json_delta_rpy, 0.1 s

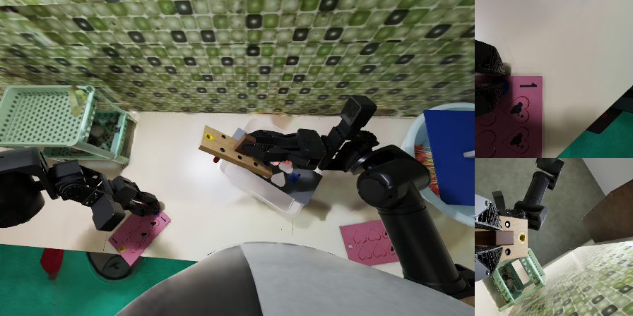R 276 55 236, 0 99 17, 87 8 -49, 18. L 119 349 17, -26 -33 -91, -79 61 0, 8. Camera 144 44 607, 26 8 -96, 6 -100 -6

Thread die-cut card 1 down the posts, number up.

{"right": {"grip": 0.00}, "left": {"grip": 0.00}}
